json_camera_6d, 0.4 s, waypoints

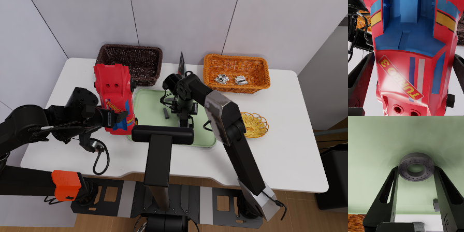R 42 -5 894, 0 37 93, -100 -6 3, 40. L -192 -18 645, 33 -24 91, -94 -17 30, 90. Camera 799, 1 -49 -87
{"right": {"position": [0.042, -0.005, 0.894], "rotation": [-0.069, 0.929, -0.364, -0.998, -0.064, 0.026], "gripper": 0.040}, "left": {"position": [-0.192, -0.018, 0.645], "rotation": [-0.082, 0.955, 0.285, -0.939, -0.170, 0.299], "gripper": 0.090}}

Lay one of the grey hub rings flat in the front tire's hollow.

{"right": {"position": [0.044, -0.009, 0.880], "rotation": [-0.069, 0.929, -0.364, -0.998, -0.064, 0.026], "gripper": 0.027}, "left": {"position": [-0.192, -0.018, 0.645], "rotation": [-0.081, 0.955, 0.285, -0.939, -0.169, 0.300], "gripper": 0.050}}
